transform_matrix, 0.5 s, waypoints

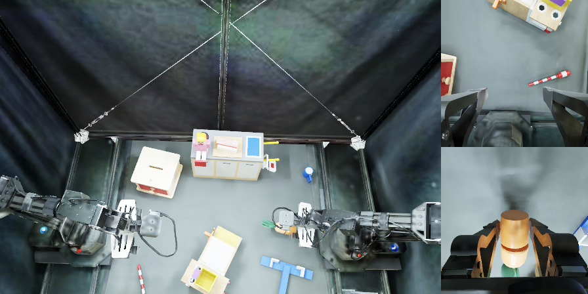R 43 -270 41, 3 33 -94, -100 9 0, 35. L -36 236 287, -1 -26 -97, -100 0 1, 65. Camera -214 14 1245, 44 -1 -90, 2 -100 2
right matrix: -0.082 -0.996 0.032 0.043 -0.940 0.088 0.330 -0.270 -0.332 -0.003 -0.943 0.041; gripper: 0.035
left matrix: 0.001 -1.000 -0.009 -0.036 -0.967 0.001 -0.255 0.236 0.255 0.009 -0.967 0.287; gripper: 0.065

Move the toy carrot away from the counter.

right matrix: -0.094 -0.994 0.053 0.042 -0.854 0.108 0.508 -0.274 -0.511 0.002 -0.859 0.023; gripper: 0.000
left matrix: 0.001 -1.000 -0.010 -0.036 -0.967 0.001 -0.256 0.236 0.256 0.010 -0.967 0.287
